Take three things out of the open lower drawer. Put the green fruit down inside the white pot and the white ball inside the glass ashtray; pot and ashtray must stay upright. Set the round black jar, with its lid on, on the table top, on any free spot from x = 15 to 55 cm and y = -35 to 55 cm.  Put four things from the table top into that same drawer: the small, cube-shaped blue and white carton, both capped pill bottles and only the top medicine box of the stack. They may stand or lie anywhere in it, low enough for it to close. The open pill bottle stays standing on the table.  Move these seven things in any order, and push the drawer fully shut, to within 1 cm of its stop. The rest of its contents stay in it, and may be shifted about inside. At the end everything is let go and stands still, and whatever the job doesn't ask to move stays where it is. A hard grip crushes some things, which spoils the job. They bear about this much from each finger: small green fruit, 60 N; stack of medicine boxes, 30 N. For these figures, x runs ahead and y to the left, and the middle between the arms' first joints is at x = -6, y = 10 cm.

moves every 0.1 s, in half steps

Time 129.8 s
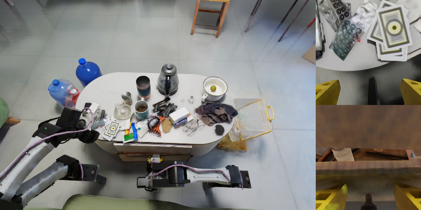C560 R492781308498549587600498504050 L413704324519591537589499455066

R496494502
R496494502
R496494502
R496496502
R496494502
R496494502
R496494502
R496494502
R496494502
R496494502
R497492490
R498488480
R499478466498500502500
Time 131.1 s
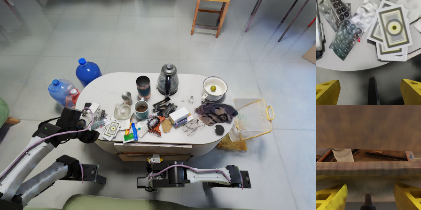C560 R492780308498547588600497504050 L413704324519591537589499455066

R500470452494500503500
R501460436484502501500
R495448420476500504500
R493444418470502507500
R501454420466502505500
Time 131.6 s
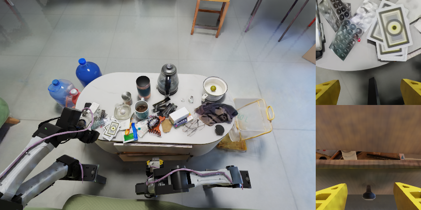C560 R491771301497547588600497505050 L413704324519591537589499455066

R509480439470504503500
R516500452474504498500
R515510463478504498500
R511510467478504500500
R509510467480504500500
